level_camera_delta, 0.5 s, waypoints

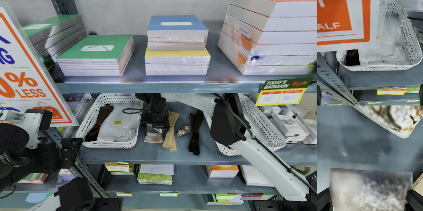R -28 507 378, -13 97 -19, 99 13 -3, 70. L -266 314 214, 4 55 83, 100 -1 -4, 97. Camera 550, -1 67 75, 100 2 0

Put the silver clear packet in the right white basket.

R504497491488496506493 L500500500500500500501
